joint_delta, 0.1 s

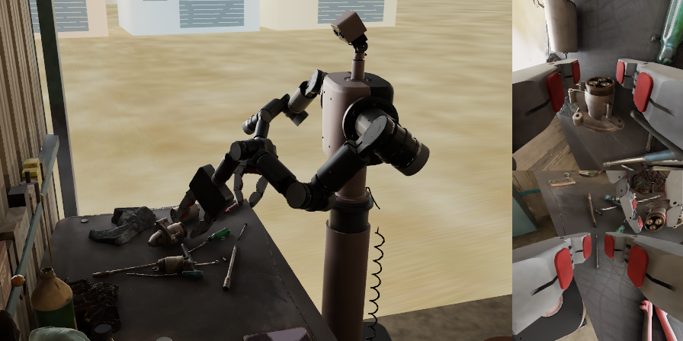R joints -70 41 -150 110 -103 28 -44, 359 -69 91, 25 80 -55, 96 -29 0, 28. L joints -126 -106 144 -75 -15 71 78, 560 -5 43, 40 -47 -79, -51 60 -62, 69. Torso joints 66. Base. Camera 472 1686 856, -8 -94 -34, -100 9 0

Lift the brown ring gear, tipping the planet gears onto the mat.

R500500500500500500500502 L493504491517490487514501 B500500500
